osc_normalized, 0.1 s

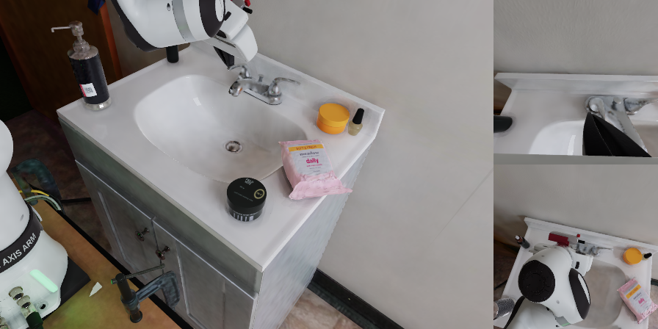R 616 52 70, 46 -3 -89, -6 -100 0, 0. Camera -24 -429 527, 59 37 -72, 59 -81 6

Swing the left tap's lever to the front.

[-0.008, 0.011, 0.064, 0.000, 0.000, 0.000, 1.00]
